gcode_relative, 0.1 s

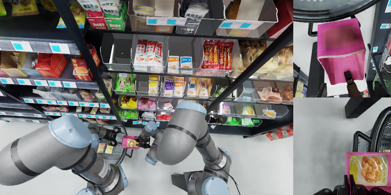R 316 53 545, -14 29 -95, 13 95 27, 5. L 342 193 625, -12 -68 -72, 97 -25 8, 75. Camera 114 27 1622, 51 -5 -86, -7 -100 1

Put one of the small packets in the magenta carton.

T1 G91 G1 X1.2 Y5.7 Z1.1 A-0.9 B0.1 C0.0 S0.0
T2 G91 G1 X12.1 Y24.7 Z-0.9 A2.9 B-4.5 C-3.9 S75.2
